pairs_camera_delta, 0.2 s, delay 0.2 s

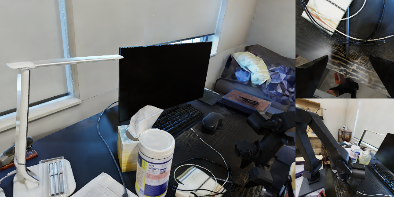R 338 267 733, -32 82 48, 23 -42 88, 86. Camera 591, 8 -89 -45

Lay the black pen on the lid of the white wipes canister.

position x=+3 y=+8 z=-2 rotation rx=-0.7 ry=-0.5 rz=-0.3
